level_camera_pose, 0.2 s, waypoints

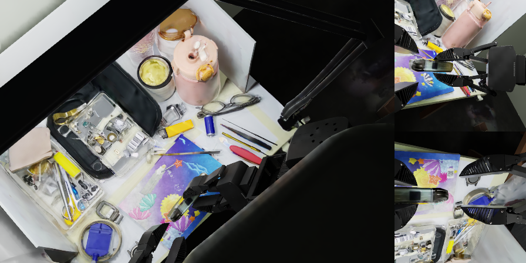R -5 915 90, -71 71 -7, -60 -54 59, 24. L -51 894 17, 34 45 82, 62 54 -56, 41. Camera 1007, 0 97 24, 100 0 0
R499729273429571493440446559024 L487723254534545582562554444041

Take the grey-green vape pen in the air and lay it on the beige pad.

R499728272429570492439445556000 L488723255535545582562555444042
